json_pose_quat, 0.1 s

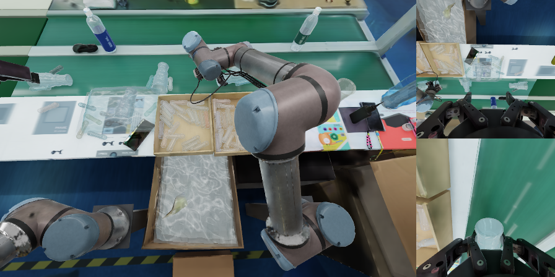R 690 -123 35, 13 -51 -85, 97 26 -1, 57. L 374 442 423, 48 0 -88, 0 100 0, 88. Camera 77 0 755, 36 -3 -93, -4 -100 2
{"right": {"position": [0.690, -0.123, 0.035], "rotation": [0.216, 0.585, 0.763, -0.171], "gripper": 0.057}, "left": {"position": [0.374, 0.442, 0.423], "rotation": [0.249, -0.002, 0.969, -0.001], "gripper": 0.088}}

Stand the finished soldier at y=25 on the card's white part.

{"right": {"position": [0.687, -0.121, 0.061], "rotation": [0.217, 0.586, 0.763, -0.168], "gripper": 0.018}}
